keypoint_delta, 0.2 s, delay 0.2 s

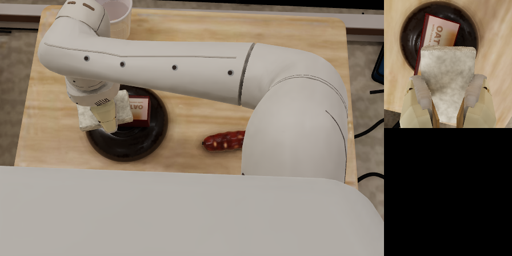R -182 921 372, 0 100 1, 25 1 -97, 69. Camera 1074, 0 94 34, 100 0 0

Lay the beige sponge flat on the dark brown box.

R524538531515501462485500534
